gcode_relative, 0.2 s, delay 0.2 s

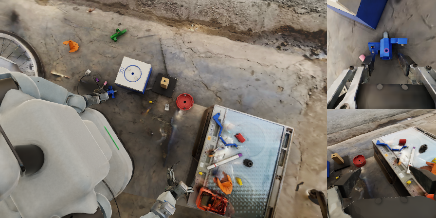R 303 -346 375, 80 19 -57, 23 -97 0, 101. L 135 292 34, 47 15 -87, -38 -85 -36, 49. Camera 319 -126 1253, 6 9 -99, 83 -56 0

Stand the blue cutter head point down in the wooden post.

T2 G91 G1 X5.1 Y-1.2 Z-2.0 A1.3 B2.8 C1.1 S47.3
